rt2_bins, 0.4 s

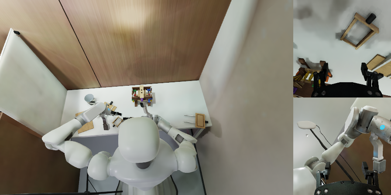R 328 104 256, -18 79 58, 49 59 -64, 68. L 441 211 112, 21 -32 -92, 21 94 -28, 69. Camera -136 -29 1298, 52 -2 -85, -7 -100 -3

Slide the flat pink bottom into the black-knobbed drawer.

0 115 130 118 112 107 141 5 119 136 119 135 112 105 2
